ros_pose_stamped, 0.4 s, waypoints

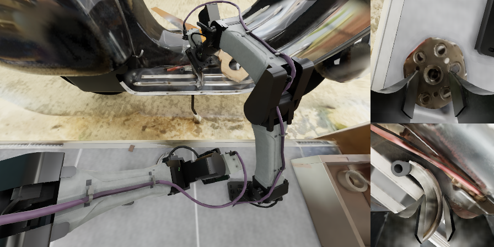R 531 -73 121, 45 36 -82, 65 -76 2, 28. L 93 -129 28, 18 -72 -67, -97 -24 0, 51. Camera 53 -4 549, 41 -2 -91, -2 -100 2
right_pose: {position: {x: 0.5314, y: -0.0734, z: 0.1214}, orientation: {x: -0.893, y: -0.334, z: -0.286, w: 0.093}}
right_gripper: {position: 0.0276}
left_pose: {position: {x: 0.0931, y: -0.1288, z: 0.0282}, orientation: {x: 0.718, y: -0.564, z: 0.322, w: 0.252}}
left_gripper: {position: 0.0505}

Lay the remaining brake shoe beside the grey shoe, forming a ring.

right_pose: {position: {x: 0.5223, y: -0.0778, z: 0.1543}, orientation: {x: -0.891, y: -0.336, z: -0.291, w: 0.095}}
right_gripper: {position: 0.0000}
left_pose: {position: {x: 0.0941, y: -0.1324, z: 0.0910}, orientation: {x: 0.714, y: -0.561, z: 0.329, w: 0.258}}
left_gripper: {position: 0.0503}
